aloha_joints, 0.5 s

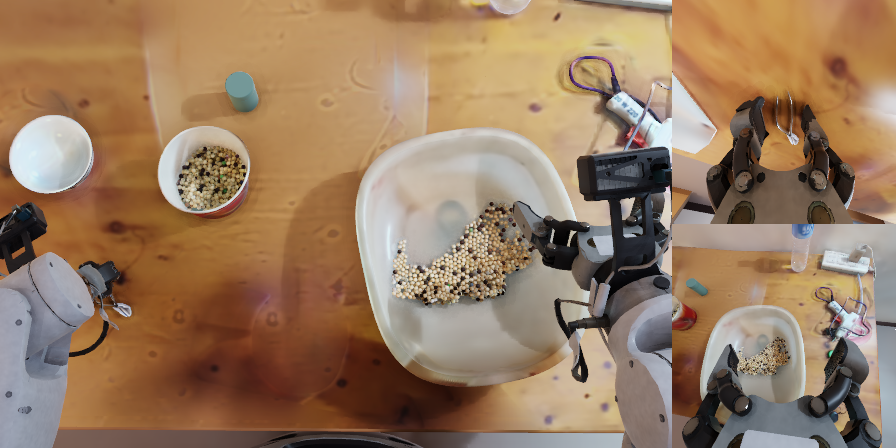R joints -90 -80 92 -127 -76 -3 64, 451 -233 217, 80 14 -59, 16 -99 -2, 121. L joints 83 -73 -85 -96 72 41 -76, 370 341 12, 22 15 -96, 58 -81 0, 46. Camera 279 -4 855, 21 2 -98, 3 -100 -2
[1.453, -1.268, -1.484, -1.668, 1.251, 0.719, -1.318, 0.39, -1.571, -1.388, 1.605, -2.215, -1.329, -0.045, 1.108, 1.00]

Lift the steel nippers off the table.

[1.457, -1.271, -1.487, -1.667, 1.247, 0.716, -1.308, 0.01, -1.571, -1.388, 1.605, -2.215, -1.329, -0.045, 1.108, 1.00]
